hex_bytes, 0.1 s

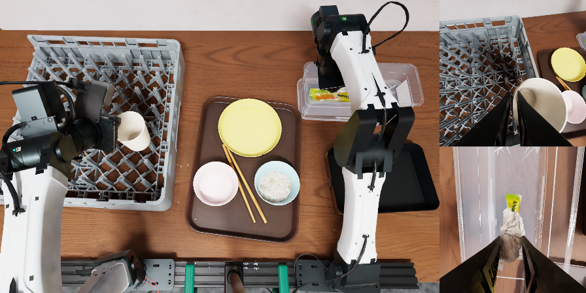R 316 701 437, 37 93 6, -3 7 -100, 33. L -237 576 265, 21 77 60, 97 -7 -24, 10. Camera 791, 0 94 34, 100 1 0

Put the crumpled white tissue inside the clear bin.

7EB8048377E67FD7F6AD5800800800800800800FFF
